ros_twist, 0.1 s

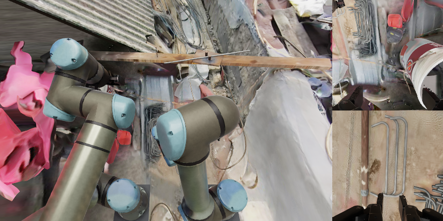R 333 2 28, 22 -23 -95, -16 95 -27, 26. L 379 279 515, 49 2 -87, -1 100 2, 88. Camera -119 36 1050, 57 1 -82, 0 -100 -1

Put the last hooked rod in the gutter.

right_twist: {linear: {x: -0.014, y: -0.021, z: 0.135}, angular: {x: 0.00, y: 0.00, z: 0.00}}
right_gripper: {position: 0.027}
left_twist: {linear: {x: 0.000, y: 0.000, z: 0.000}, angular: {x: 0.00, y: 0.00, z: 0.00}}
left_gripper: {position: 0.088}
